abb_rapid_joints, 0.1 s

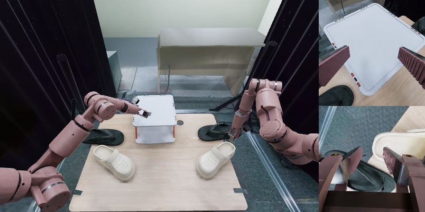R joints -43 95 145 -52 -36 90 120, 547 -404 101, -9 -6 -99, -59 81 0, 41. L joints -118 -111 111 -86 3 69 -3, 637 84 225, 56 -44 -70, -62 -79 0, 81. Torso joints 54. Base. Camera 58 3 789, 74 0 -68, 0 -100 0
T_ROB_R: MoveAbsJ [-43.1,94.8,144.9,-52.5,-36.4,90.1,120.3], vmax, fine, tool0;
T_ROB_R: g_MoveTo 40.9;
T_ROB_L: MoveAbsJ [-118.4,-111.4,110.8,-86.4,3.4,69.2,-3.5], vmax, fine, tool0;
T_ROB_L: g_MoveTo 81.4;
Set_torso [54.0];
Set_base [0.0,0.0,0.0];

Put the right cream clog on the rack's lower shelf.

T_ROB_R: MoveAbsJ [-43.6,94.4,145.0,-50.8,-36.0,88.5,121.0], vmax, fine, tool0;
T_ROB_R: g_MoveTo 40.5;
Set_base [-0.2,0.0,0.0];
